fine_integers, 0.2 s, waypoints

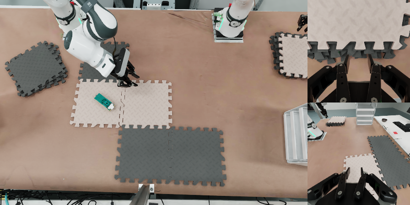R 477 -59 213, 10 64 -76, 99 -16 0, 42. L 54 946 93, 11 -2 -99, -15 -99 0, 42. Camera 872 45 1041, -32 -2 -95, -2 100 -1
47743,-5879,21278,-19700,-16814,-7243,4201,5407,94590,9334,31209,-2347,1803,4222

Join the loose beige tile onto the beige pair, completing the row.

47751,-5893,21276,-19709,-16800,-7238,4217,5524,94344,9446,31237,-2335,1900,4216
